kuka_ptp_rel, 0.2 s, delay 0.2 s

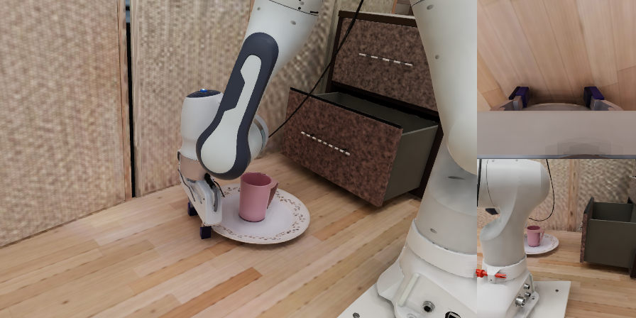R joints 17 30 5 -137 -8 166 1, 441 191 16, -2 -2 -100, 95 -30 -1, 79. Camera -153 626 505, 68 -62 -41, -64 -76 9

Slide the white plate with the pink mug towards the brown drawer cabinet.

PTP_REL {A1 -0.90, A2 -0.43, A3 0.01, A4 -0.90, A5 -0.10, A6 0.46, A7 -0.48}
GRIP(79.6)
